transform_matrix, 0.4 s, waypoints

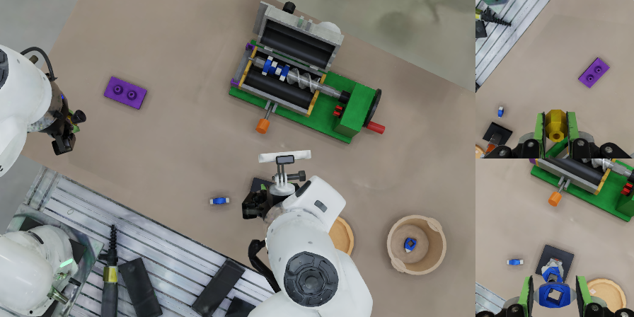R 362 -24 290, 34 22 -91, 52 -85 -1, 43. L 303 356 344, 0 0 -100, 72 70 0, 23. Camera 275 16 1325, 10 5 -99, 44 -90 0
right matrix: 0.780 0.523 0.342 0.362 0.475 -0.852 0.220 -0.024 0.407 -0.009 -0.914 0.290; gripper: 0.043
left matrix: -0.699 0.715 -0.003 0.303 0.715 0.699 -0.001 0.356 0.001 -0.003 -1.000 0.344; gripper: 0.023

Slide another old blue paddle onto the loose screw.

right matrix: 0.783 0.516 0.348 0.359 0.471 -0.857 0.209 -0.021 0.406 0.000 -0.914 0.291; gripper: 0.002
left matrix: -0.700 0.714 -0.003 0.302 0.714 0.700 -0.002 0.356 0.001 -0.004 -1.000 0.343; gripper: 0.000
